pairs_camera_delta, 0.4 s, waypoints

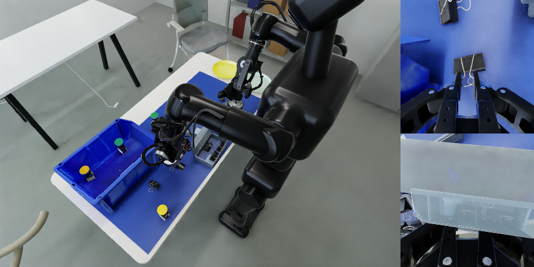R 151 -38 1166, -9 64 77, 75 -47 47, 30. L -132 139 1040, -8 32 94, 85 51 -10, 20. Camera 957, 0 -60 -80

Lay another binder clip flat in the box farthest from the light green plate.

R: position x=+1 y=-10 z=-14 rotation rx=-0.2 ry=+0.0 rz=+0.3 | L: position x=+9 y=-24 z=-37 rotation rx=-0.2 ry=-0.1 rz=-0.4 grip=-12
